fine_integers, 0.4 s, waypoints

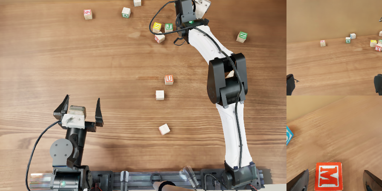R 632 -190 36, 63 -44 -64, -55 -84 3, 61. L 243 232 181, 99 -11 -8, -12 -99 -7, 94. Camera 21 46 902, 31 0 -95, -2 -100 0
63171,-18982,3631,25169,-7352,11715,6129,24348,23151,18137,22772,-2098,21166,9440

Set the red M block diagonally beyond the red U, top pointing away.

63978,-18597,2031,25392,-7389,11781,6198,24347,23147,18180,22756,-2099,21182,9440
